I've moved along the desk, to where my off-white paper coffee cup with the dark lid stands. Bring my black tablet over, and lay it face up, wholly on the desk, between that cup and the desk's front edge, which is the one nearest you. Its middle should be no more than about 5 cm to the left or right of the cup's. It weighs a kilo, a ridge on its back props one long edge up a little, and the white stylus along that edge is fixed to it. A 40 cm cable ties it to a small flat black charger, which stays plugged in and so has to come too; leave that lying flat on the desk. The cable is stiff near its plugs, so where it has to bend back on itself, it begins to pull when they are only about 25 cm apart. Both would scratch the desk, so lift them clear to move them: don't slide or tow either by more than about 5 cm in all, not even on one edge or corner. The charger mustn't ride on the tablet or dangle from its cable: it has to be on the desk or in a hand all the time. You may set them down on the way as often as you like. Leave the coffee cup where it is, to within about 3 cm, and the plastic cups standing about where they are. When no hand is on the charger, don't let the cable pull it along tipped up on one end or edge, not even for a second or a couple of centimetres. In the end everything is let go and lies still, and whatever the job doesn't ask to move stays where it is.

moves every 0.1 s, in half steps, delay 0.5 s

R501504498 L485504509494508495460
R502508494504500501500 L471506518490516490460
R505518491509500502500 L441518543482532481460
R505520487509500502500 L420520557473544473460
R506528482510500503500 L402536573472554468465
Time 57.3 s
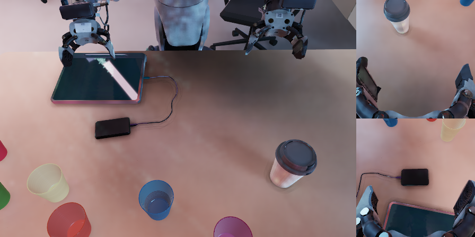C550 R443602374515557419401502483121e430598496 L560597373487557419401501516121e572593498

R509532479512500504500 L394536577469558465480
R513538474516500505500 L393536579467558464494
R512542471518500504500 L393538579467558464500
R513542470518500504500 L392538580467560464500
R512542471519500505500 L393536579467560464500
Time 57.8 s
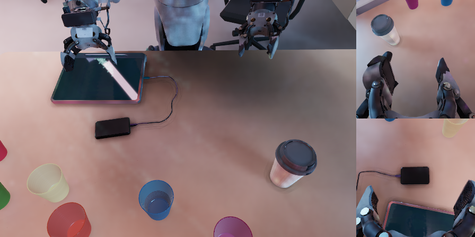C550 R443606371514562423401502483121e431598492 L544598382471542414413526542049e580588510

R515542471519498505500 L394532577466560466500
R513540470516498505500 L395528573466558466500
R512542471516500505500 L395528573464558465500
R512542471518500504500e498486448 L393526572463560466500
R513542474518500504500e498484450 L395528573463560466500
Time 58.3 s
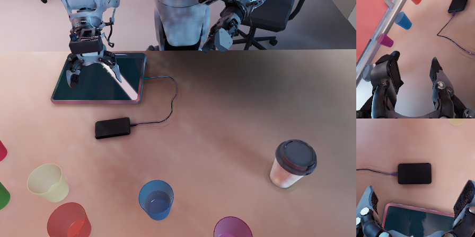C550 R446617365511574434401500484121e432597480 L517605401439530427458567562043e596580514

R507542475513500505500 L396526571463558466500
R506542482512500504500 L403538566466554469500
R508540486509500502500 L408546560468550473500
R506532492 L442570538479532481500e480508421
R504528498 L470584519489516491500e488502437
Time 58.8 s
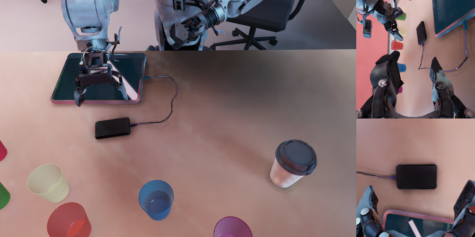C550 R449629359508584447401499483121e433595469 L490612420417533456513590542043e602580499

R502522501 L495582506496508492500
R500520503 L499560502
R502512501 L498528499
R502506501 L500512500e504496482
Le505494484
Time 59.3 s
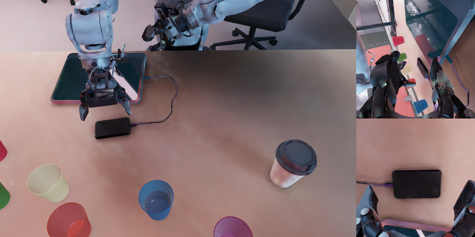C550 R450637356507587451401498483121e434593463 L472627432413543477541590512043e597584482

hold
hold
hold
R504514495
R505524491
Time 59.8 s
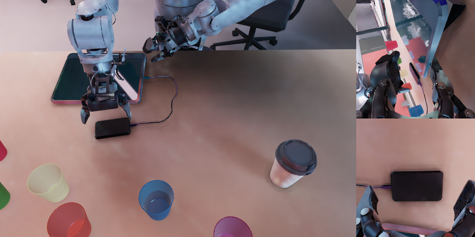C550 R450640356506587452401498483121e434593463 L471634433413544478543590511043e596584478

R505538487
R506546482
R504544488
R502536494
R500526497
R500520500
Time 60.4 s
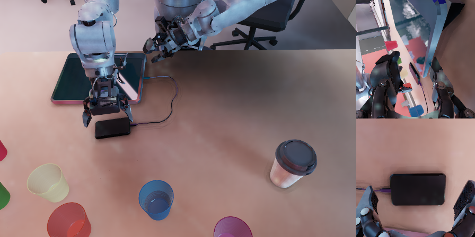C550 R451644354506587451401498483121e435593463 L472634433413544478543590511043e597584477

R502512501
R502506501
hold
hold
R502500501500500500460
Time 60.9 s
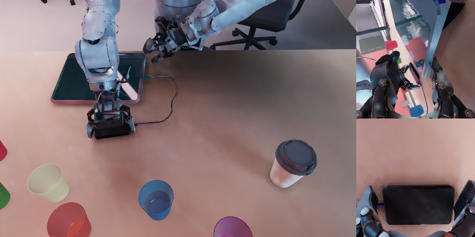C550 R451653352506587451401498483121e436592461 L471634433413544478543590511043e597584477

R502500501500500500460
R499500502500500500460
R500500500500500500460
R500500500500500500460
R500490500
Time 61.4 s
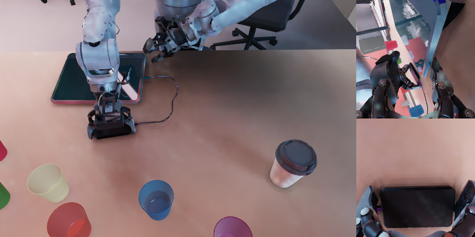C550 R451653352506587452401498483118e436592461 L471634433413544478543590511043e597584477

R500480500
R500454497
R498436496
R498440493
R498452493
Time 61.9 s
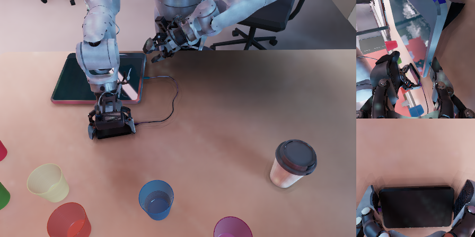C550 R451653353506588452402498483118e436592461 L471634432413544478543590511043e597584477

R498472493
R499484492
R499492494
R498492496
R498494496
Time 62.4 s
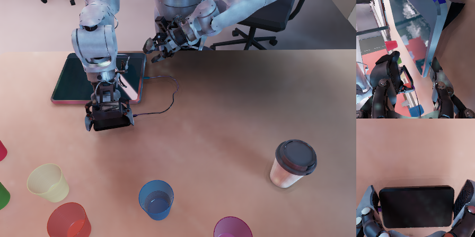C550 R451643354506588453402498482118e436592461 L471634432413544478543590511043e597584477

R498496496
R500496497
hold
hold
hold
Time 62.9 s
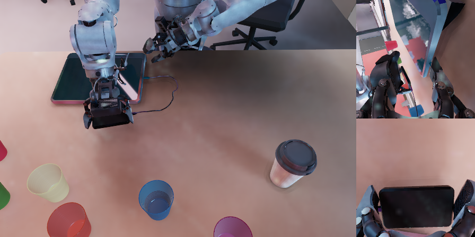C550 R451641353507587452402498483118e436592461 L471634432413544478543590511043e597584477

R517500498500498500490
R535500497500494500490
R571502497500488500490
R595502495500484500490
R622502494501480498490
R636502492500478500490
R643500492500478500490
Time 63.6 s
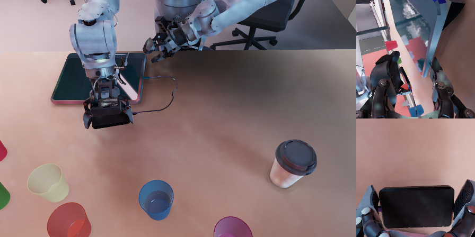C550 R454641352507587452402498481118e437592460 L471634432413544478543590511043e597584477

R645500494500478500490
R622514494500480500490
R605528496500482500490
R557548502502490501490
R523554503
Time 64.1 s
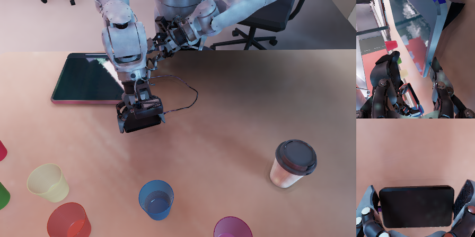C550 R482642351515587454406498466118e447589454 L471634432413544478543590511043e597584477

R502548504
R502534504
R504514501
R503504502e492498494
Re494498495
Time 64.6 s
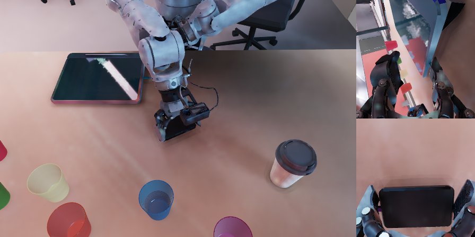C550 R502649349520587455410498456118e456583448 L471634432413544478543590511043e597584477

hold
hold
hold
hold
hold
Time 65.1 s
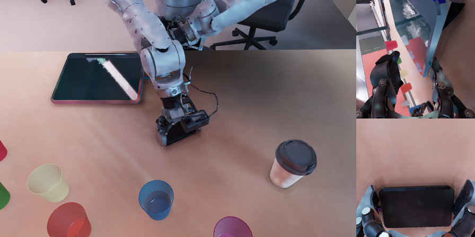C550 R503653350520587456410498456118e457582447 L471634432413544478543590511043e597584477

R502500501500500500514
R500498500
R499478502
R498460503500498500500
R481426511482486506500
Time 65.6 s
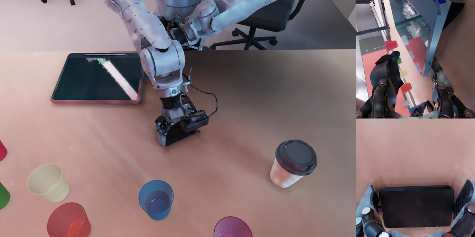C550 R502653350520587455410498456118e456582447 L471634432413544478543590511043e597584477

R462404523468472515500
R428414550460460519500
R401430568458454521500
R375466585463452522500
R367486592467450523500
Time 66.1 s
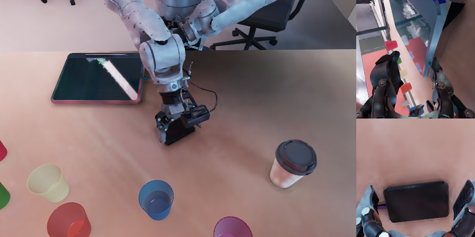C550 R502644350520586452413494452119e450585452 L471634432413544478543590511043e597584477

R359500596472452523500
R358498594470452522500
R357498596469452524500
R357502599471452528500
R358504600472450526500
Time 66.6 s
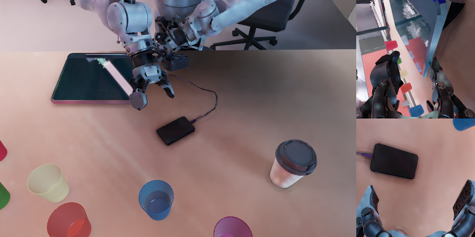C550 R480627366533569436442461428119e419590473 L471634432413544478543590511043e597584477

R360508598472448523500
R358516600473448525500
R371524597479454524500
R417526570492466519500
R410524579488458521500
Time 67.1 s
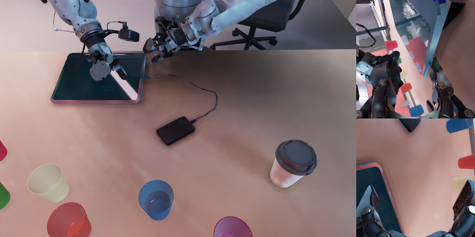C550 R449623389553554435483431429119e382563491 L471634432413544478543590511043e597584477

R384508584475452516500
R361510590472450519500
R364508587470450519500
R380528576474458517500
R393546566477468513500
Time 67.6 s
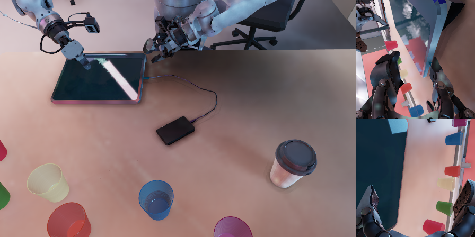C550 R424623409570548447517417447119e369526482 L471634432413544478543590511043e597584477

R429546536482484506500
R457544510486496502500
R484522498491500498500
R494506488496504499500
R498498493
